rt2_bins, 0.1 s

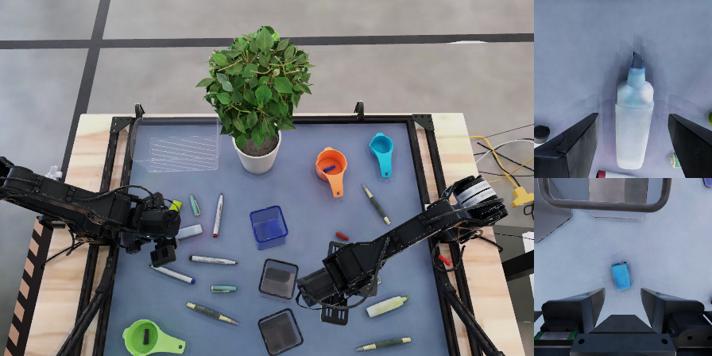R -147 -137 49, -4 3 -100, 98 -19 -4, 47. L 1 270 24, 10 -32 -94, 96 29 1, 46. Camera -295 29 1035, 41 -1 -91, -1 -100 1

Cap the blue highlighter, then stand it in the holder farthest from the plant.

0 127 129 124 126 127 142 109 128 128 128 128 128 128 110
